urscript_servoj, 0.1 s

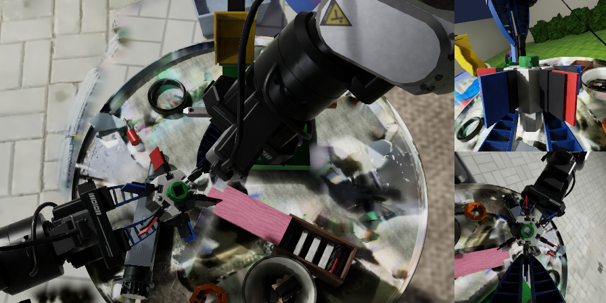R joints -96 -44 73 -78 57 -69 -10, 377 66 200, -22 54 -81, 52 77 37, 8. L joints -15 74 -51 -102 15 -40 74, 348 133 116, 44 -90 -9, -88 -40 -26, 30. Camera 126 34 797, 41 1 -91, 3 -100 0
servoj([-1.6770, -0.7616, 1.2655, -1.3645, 0.9923, -1.1965, -0.1832]) # right
rq_move(234) # right
servoj([-0.2657, 1.2974, -0.8954, -1.7775, 0.2585, -0.6923, 1.2873]) # left
rq_move(180) # left

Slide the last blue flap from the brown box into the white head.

servoj([-1.6765, -0.7510, 1.2637, -1.3477, 0.9876, -1.2030, -0.1873]) # right
rq_move(255) # right
rq_move(255) # left
